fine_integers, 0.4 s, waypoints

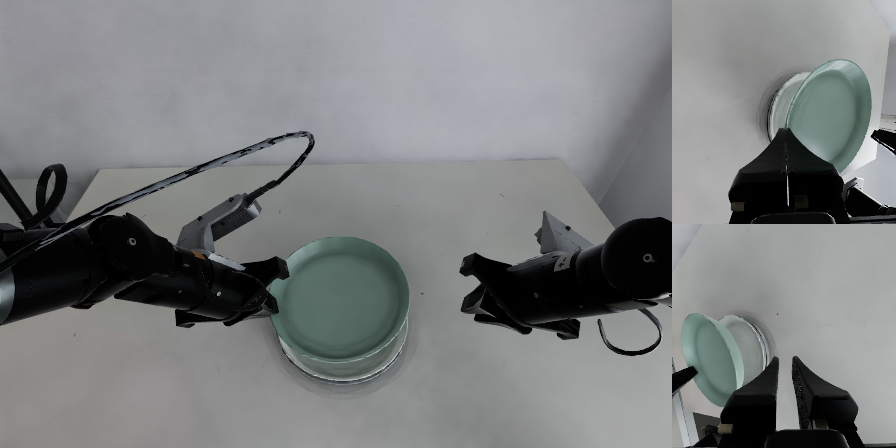R 279 -152 91, 36 38 -85, -27 -83 -49, 18. L 287 104 85, 34 -44 -83, 13 -85 50, 3. Camera 10 9 507, 71 2 -71, 1 -100 -2
27886,-15234,9130,-25983,4867,-4090,1789,28693,10422,8503,25927,2975,4066,277

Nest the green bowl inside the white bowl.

27884,-15223,9143,-25973,4887,-4084,1698,28733,10209,7800,26054,2950,3766,0
